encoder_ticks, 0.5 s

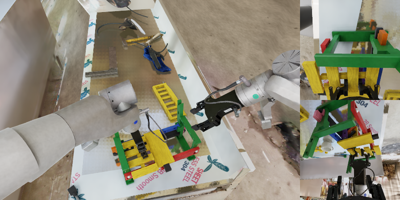R joints 122 57 -102 -96 -111 -44 -57, 436 -115 253, 18 65 -74, -97 23 -3, 51. L joints -127 15 130 -78 102 -48 57, 443 50 108, -5 -19 -98, 97 21 -9, 21. Camera 121 71 694, 68 -10 -73, -15 -99 0
3432,2699,886,961,787,1543,1400,51,605,2220,3527,1160,3207,1497,2694,21

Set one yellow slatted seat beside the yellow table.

3432,2699,886,961,787,1543,1400,52,616,2223,3527,1153,3206,1499,2679,0
